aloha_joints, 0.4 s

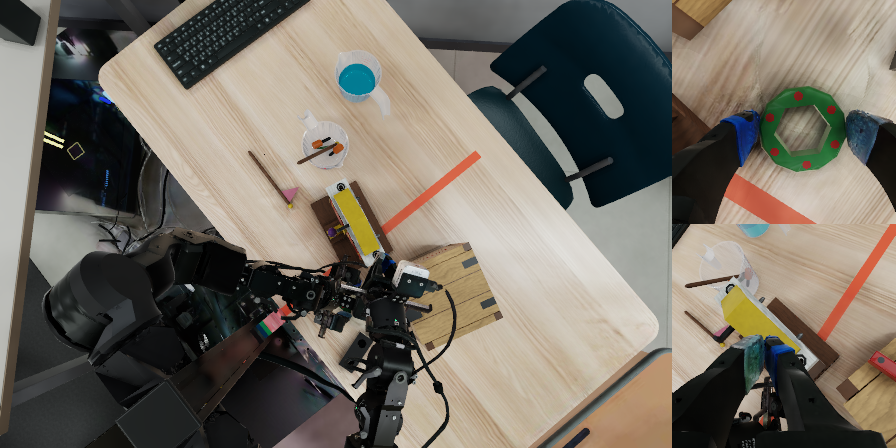R joints 18 37 -34 109 58 -6 -47, 312 -26 225, 49 62 -61, 56 -76 -32, 0. L joints -17 -6 63 67 -17 0 41, 222 -70 12, 26 -39 -88, -83 -56 0, 57. Camera 251 21 1074, 4 5 -100, 78 -62 0
[-0.290, -0.110, 1.108, 1.167, -0.298, -0.006, 0.721, 0.62, 0.306, 0.644, -0.596, 1.902, 1.014, -0.100, -0.823, 0.00]

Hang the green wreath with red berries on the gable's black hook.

[-0.286, -0.155, 1.098, 1.333, -0.310, 0.020, 0.834, 0.46, 0.306, 0.644, -0.596, 1.902, 1.014, -0.100, -0.823, 0.00]
